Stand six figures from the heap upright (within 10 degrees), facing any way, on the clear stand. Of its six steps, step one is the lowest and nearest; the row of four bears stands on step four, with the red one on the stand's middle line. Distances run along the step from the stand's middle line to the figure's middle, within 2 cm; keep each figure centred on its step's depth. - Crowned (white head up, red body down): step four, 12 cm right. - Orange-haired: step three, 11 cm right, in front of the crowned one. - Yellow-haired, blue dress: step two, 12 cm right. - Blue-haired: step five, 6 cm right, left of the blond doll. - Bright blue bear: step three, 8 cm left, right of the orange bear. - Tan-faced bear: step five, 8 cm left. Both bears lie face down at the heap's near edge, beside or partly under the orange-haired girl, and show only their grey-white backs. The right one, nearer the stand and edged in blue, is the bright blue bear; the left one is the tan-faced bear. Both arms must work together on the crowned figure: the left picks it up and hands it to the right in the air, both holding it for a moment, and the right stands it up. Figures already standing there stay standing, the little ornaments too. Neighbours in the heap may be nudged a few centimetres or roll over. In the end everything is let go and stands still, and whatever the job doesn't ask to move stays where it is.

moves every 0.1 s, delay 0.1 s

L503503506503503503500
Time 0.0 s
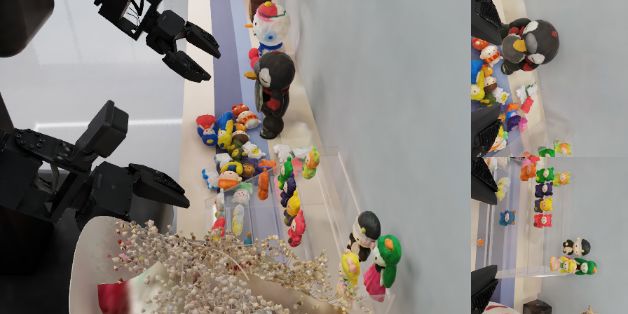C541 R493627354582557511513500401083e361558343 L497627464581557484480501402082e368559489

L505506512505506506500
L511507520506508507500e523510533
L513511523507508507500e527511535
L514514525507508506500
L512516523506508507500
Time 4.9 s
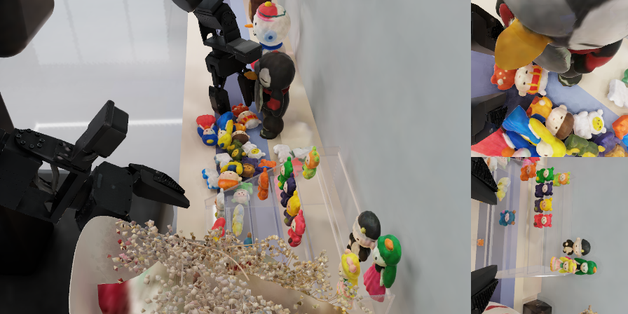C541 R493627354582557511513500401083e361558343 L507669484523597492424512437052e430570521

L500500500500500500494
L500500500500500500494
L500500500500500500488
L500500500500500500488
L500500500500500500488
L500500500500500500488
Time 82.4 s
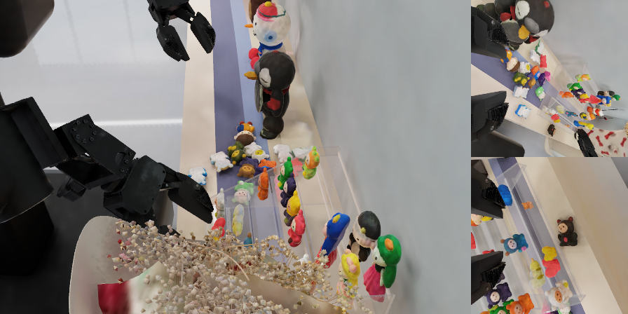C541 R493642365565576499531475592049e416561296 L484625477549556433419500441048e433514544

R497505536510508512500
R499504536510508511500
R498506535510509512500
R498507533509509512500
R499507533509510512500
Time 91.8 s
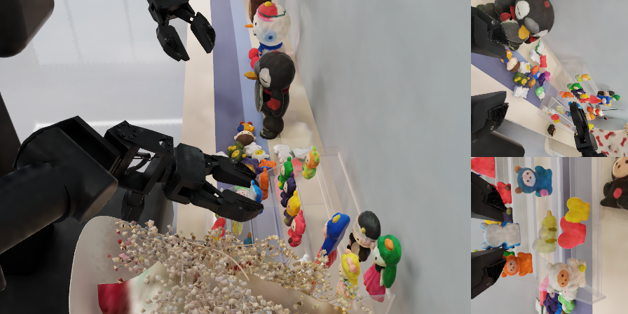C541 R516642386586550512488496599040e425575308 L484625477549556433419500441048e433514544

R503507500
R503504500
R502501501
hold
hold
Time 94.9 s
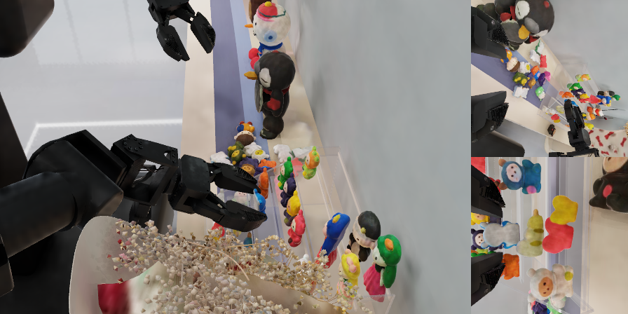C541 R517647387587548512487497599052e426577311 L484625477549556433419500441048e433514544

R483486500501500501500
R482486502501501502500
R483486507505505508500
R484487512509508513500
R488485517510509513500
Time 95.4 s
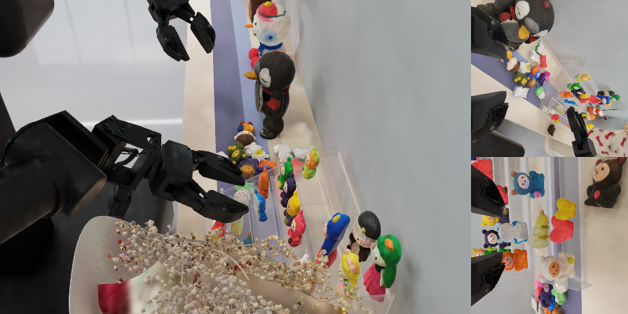C541 R509642387583555510493492599052e424575309 L484625477549556433419500441048e433514544

R489487519510509513500
R491492522510509514500
R494496522510510514500
R497500523510510513500
R498503522510510513500
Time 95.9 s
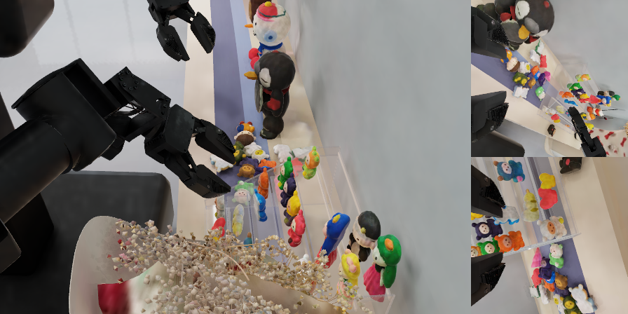C541 R503640397568573508515476596052e424580315 L484625477549556433419500441048e433514544

R498507520509510513500
R500508519509510513500
R500509519509510514500e509509521
R501509518509510514500
R502510518509510513500
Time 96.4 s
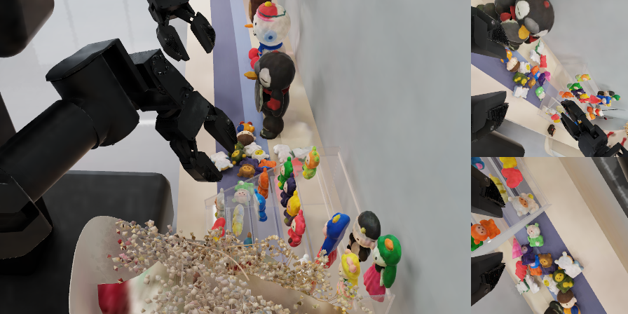C541 R501644409548587512539467586052e426586327 L484625477549556433419500441048e433514544

R501511518509511514500
R500511517509511514500
R501510517509510514500
R500511514509510514500
R500510513509511514500
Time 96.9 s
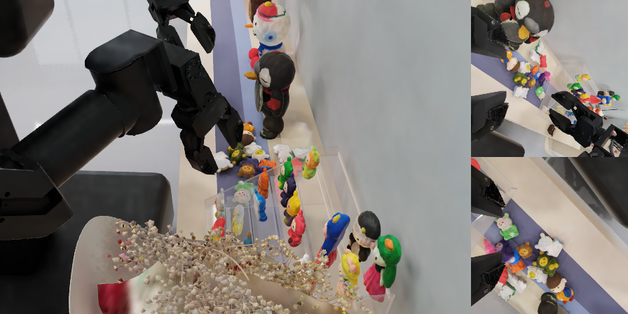C541 R499649419527594520561467572052e428589338 L484625477549556433419500441048e433514544

R500510511509511514500e510501509
R499509511509510514500e513500505
R501508508509510513500
R500508508509510514500
R500508506509511514500
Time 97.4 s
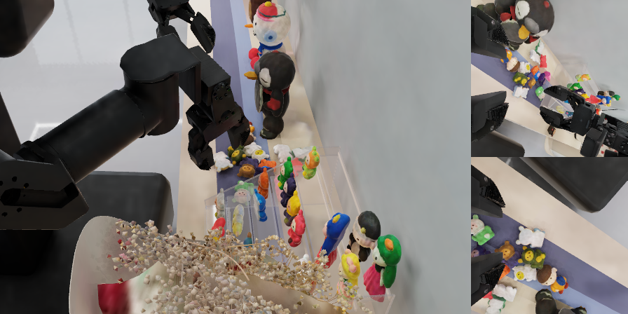C541 R498654426508594534580474554052e432590343 L484625477549556433419500441048e433514544

R500507505508510513500e510499500
R500505502505506509500e512497494
R502504500504505508500
R499504504507507510500
R501504502506507508500
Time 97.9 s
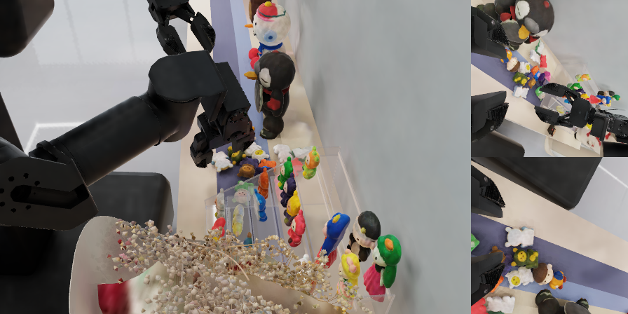C541 R497656429494589545591486539052e435590345 L484625477549556433419500441048e433514544

R500505502502504504500e509498494
R499505504e512497492
R500503501
hold
hold
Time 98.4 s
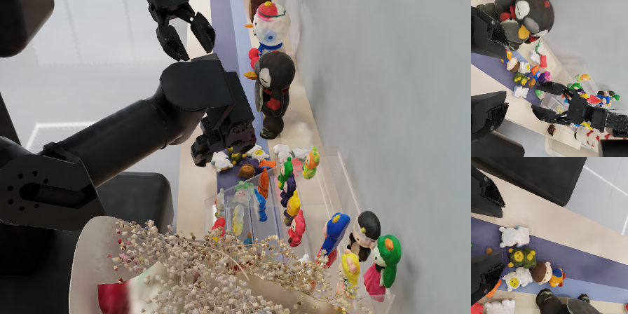C541 R497658430492587549593490534052e438589344 L484625477549556433419500441048e433514544

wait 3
R501507502
R501513505499500500500
R500516507
R500516508499500499500e510498502
R500516506e511497499
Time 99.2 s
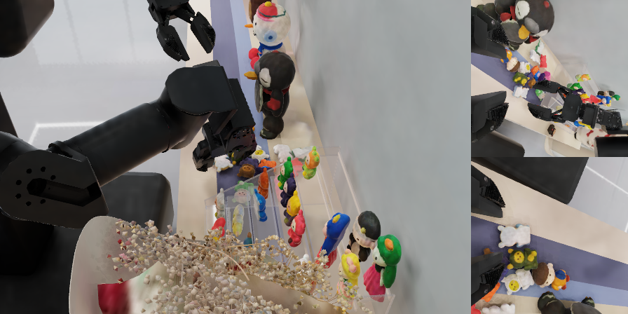C541 R497663432492587548594490534052e439589346 L484625477549556433419500441048e433514544

R499514504
R499511503
R499507505
R500503504501500500494
R499500502501500500494e505498497
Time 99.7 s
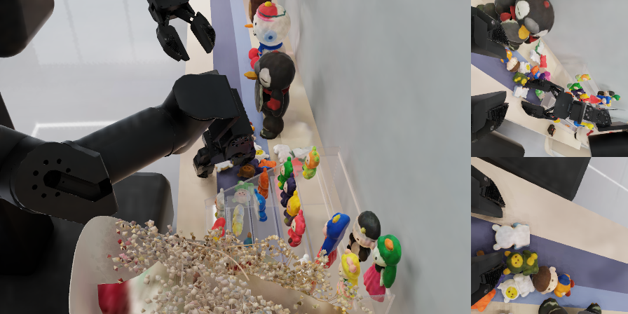C541 R497669433493588547594490534051e442588346 L484625477549556433419500441048e433514544

R499499502500500500488e505498496
R501499500499500499488
R501498502500500499488
R500499502501500500488
R500499501501499500488
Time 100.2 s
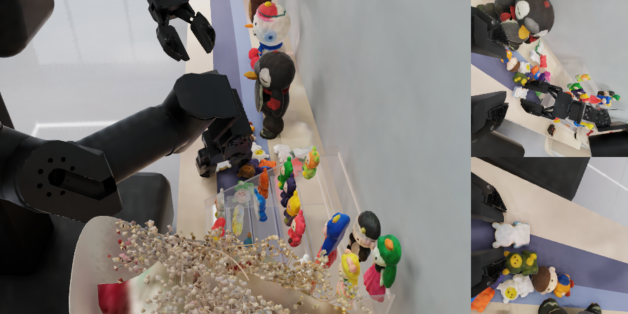C541 R497669433493588547594490533039e443588345 L484625477549556433419500441048e433514544

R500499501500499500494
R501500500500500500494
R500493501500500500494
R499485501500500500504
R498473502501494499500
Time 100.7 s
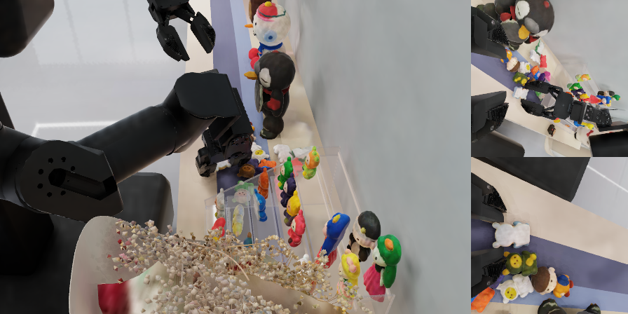C541 R497667433492588547594490534038e444587345 L484625477549556433419500441048e433514544

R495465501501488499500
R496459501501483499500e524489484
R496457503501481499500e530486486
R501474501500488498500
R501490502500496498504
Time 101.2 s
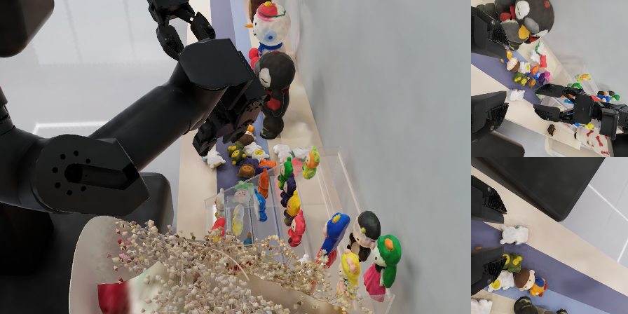C541 R494651433482588544584490553034e451584339 L484625477549556433419500441048e433514544

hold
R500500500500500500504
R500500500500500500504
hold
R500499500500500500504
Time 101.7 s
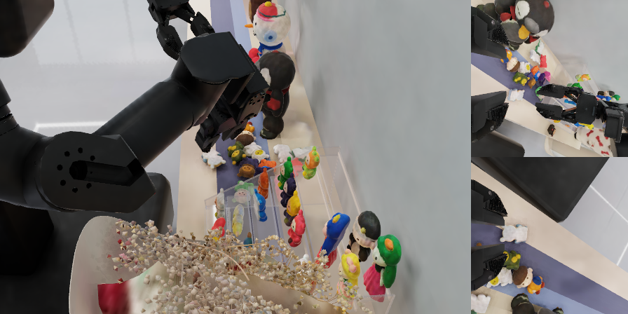C541 R495650433482588544583490555027e452583339 L484625477549556433419500441048e433514544

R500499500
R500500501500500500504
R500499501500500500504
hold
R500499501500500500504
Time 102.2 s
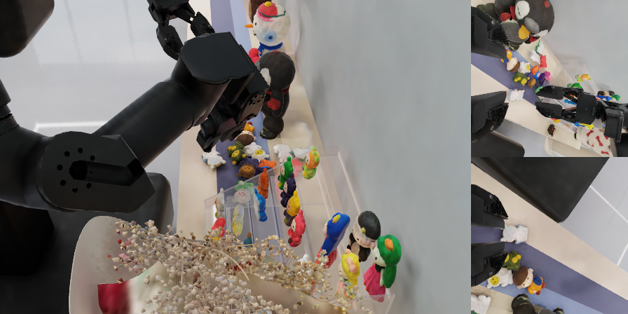C541 R494650433482588544583490555019e452583339 L484625477549556433419500441048e433514544

hold
R500499501501500499504
R500499502501500499504
hold
R500499501500499500504
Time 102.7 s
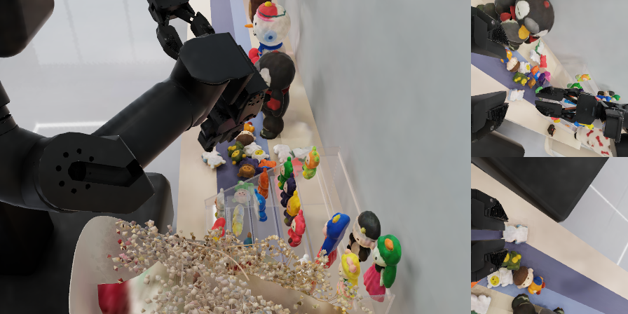C541 R494650433482588544583490555012e452584339 L484625477549556433419500441048e433514544

hold
R500499501500500500504
R499499502501500500504
R499499502
R500498502500499500504
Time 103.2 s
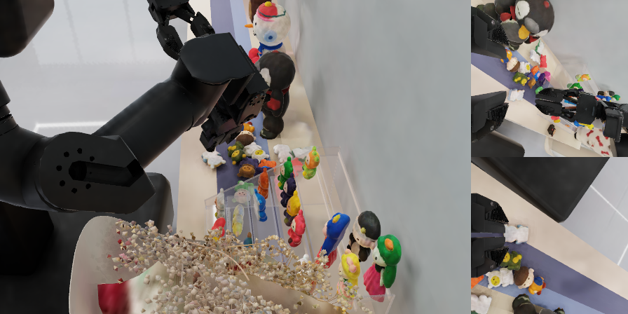C541 R494650433482588544583490555005e452583339 L484625477549556433419500441048e433514544

R500498501
R500498502500500500504
R500499502501500500504
R500499502
hold
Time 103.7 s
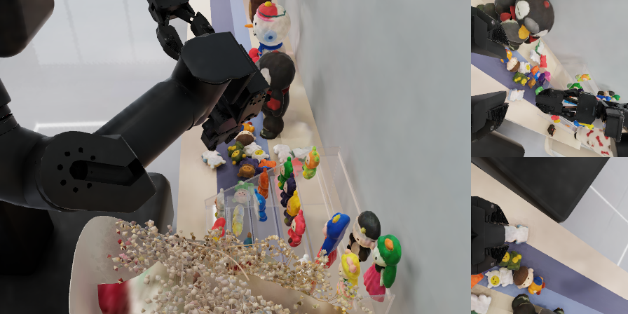C541 R495650433482588544583490555000e452583339 L484625477549556433419500441048e433514544

hold
hold
R500505500495501502540
R500510500490503505540
R500510502490504507540
R501510501491505507526
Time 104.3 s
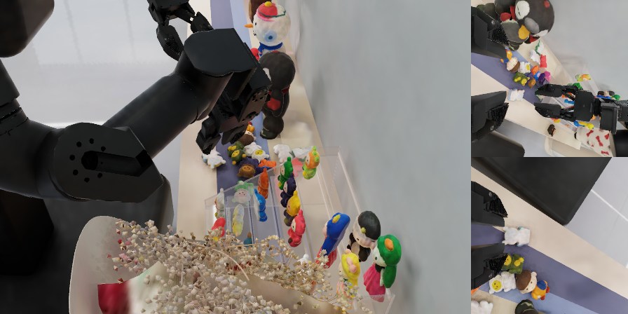C541 R494652433478590537585498553031e454583342 L484625477549556433419500441048e433514544

R502510499499506503514
R501508501507505499507e495500486
R499506498506503499500e497499483
R500504499507501498500
R500503503510501497500
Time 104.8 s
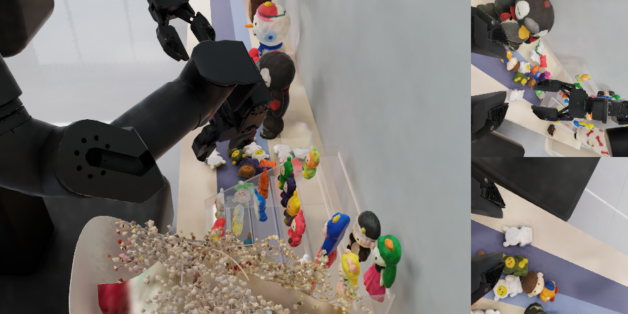C541 R495656433479588542589499546050e454583343 L484625477549556433419500441048e433514544

R500505498506502499500
R499504499
R501504501
R500503501
Re504498499
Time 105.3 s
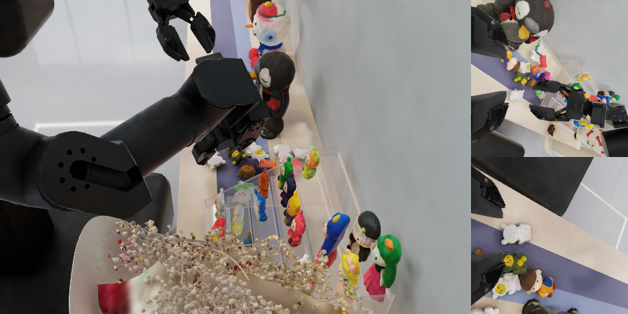C541 R495659433481586548589495545050e452584340 L484625477549556433419500441048e433514544

Re504498498
hold
hold
hold
R499506502
R497512505
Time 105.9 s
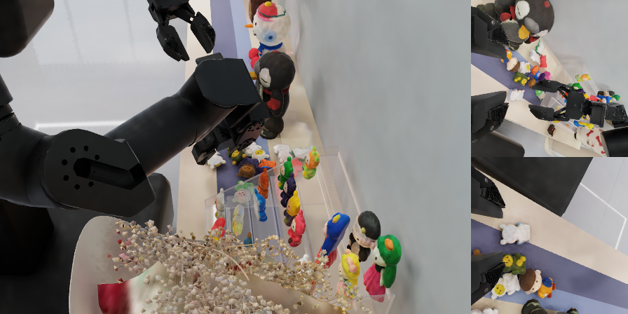C541 R495659433481585548589495545050e453583340 L484625477549556433419500441048e433514544

R495515506
R495514506
R496512504
R497509503
R498508503e506498501
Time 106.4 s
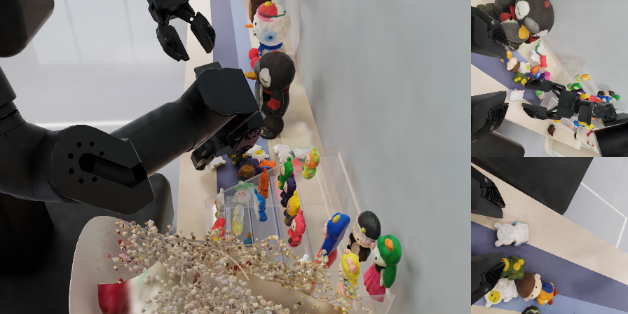C541 R494665435481585548589495545050e453584342 L484625477549556433419500441048e433514544

R498508503e507497501
R499507501
R499507501
R499506503
R499504502
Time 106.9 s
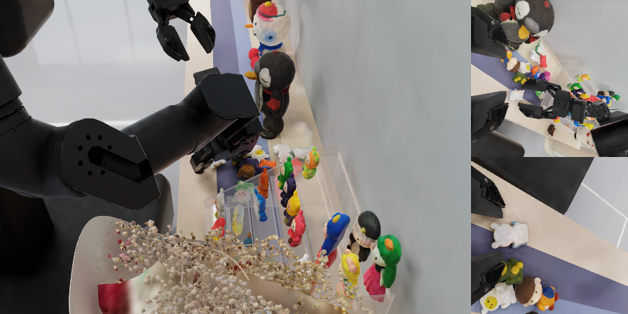C541 R493668437481585548589495545050e454583343 L484625477549556433419500441048e433514544

R499502501
hold
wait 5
R500500500500500500494
R500500500500500500494
R500500500500500500488
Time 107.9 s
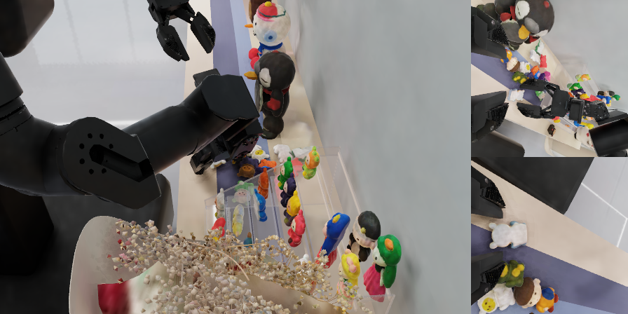C541 R493669437481585548589495545048e454584344 L484625477549556433419500441048e433514544

R500500500500500500488
R500500500500500500488
R500500500500500500488
R500500500500500500488
R500500500500500500494
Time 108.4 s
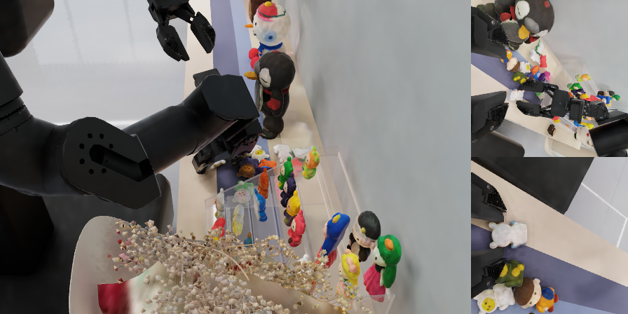C541 R493669437481585548589495545039e454584344 L484625477549556433419500441048e433514544

R500500500500500500494
R500493500500500500494
R499486500500500500504
R497474500500494499500
R496465499500488499500
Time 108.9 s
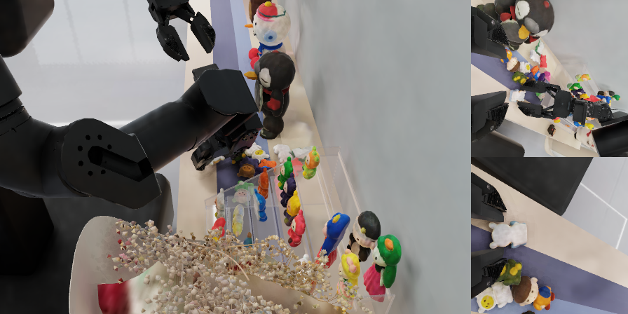C541 R492665437480585548588495546039e455583343 L484625477549556433419500441048e433514544

R497459500500484499500
R497459500500482499500
R499475500501489499500e518488495
R502491500501496499500e510493496
R500501497
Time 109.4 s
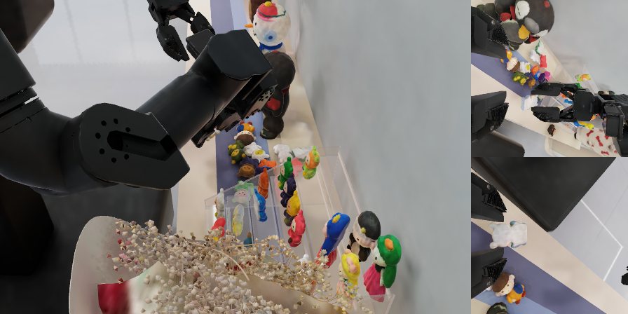C541 R490650437470585543576494565039e462579339 L484625477549556433419500441048e433514544

hold
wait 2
R502494495504497494500
R504487491508493489500
R505480486510493486500
R507475485510494485500
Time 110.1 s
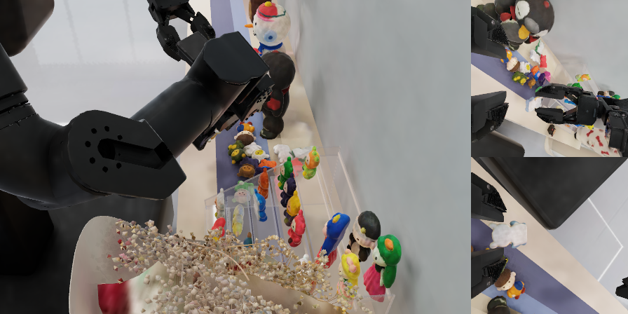C541 R491647434476585547570482569039e461577333 L484625477549556433419500441048e433514544

R507473482509495484500
R508472482508496483500
R509473480506497482500
R509473480504497481500
R509474480501498481500
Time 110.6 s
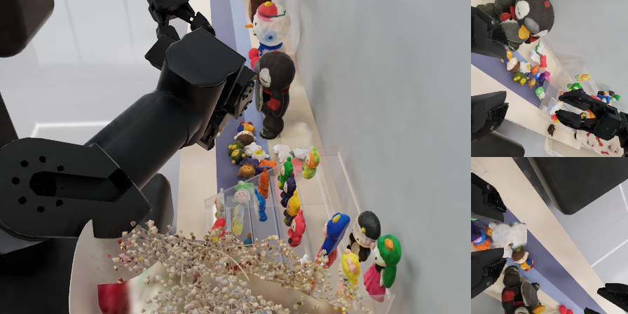C541 R497635424498582557555454569039e454571315 L484625477549556433419500441048e433514544

R509474480499498481500
R510476479497499482500
R511477478496499482500
R512477478495499482500
R512479477494499483500
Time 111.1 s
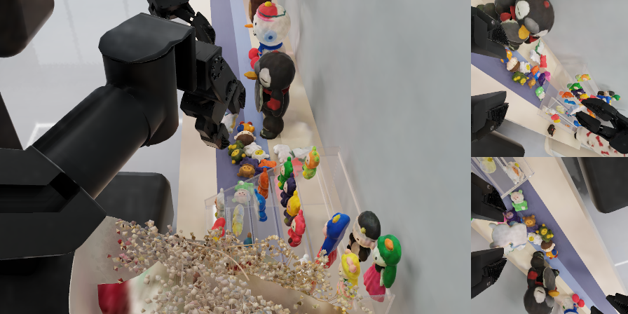C541 R503623413525581553535442574039e448563303 L484625477549556433419500441048e433514544

R513481477493499483500
R514483477492499484500
R516486477491499484500
R520488477490499484500
R523492479490499485500
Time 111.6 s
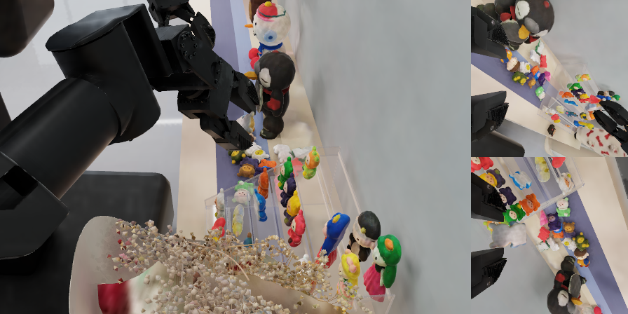C541 R512615400549577541515446583039e445557296 L484625477549556433419500441048e433514544

R524495481490498485500
R525502484489498485500
R525507486489498485500
R522509490489498486500
R520510491488498486500
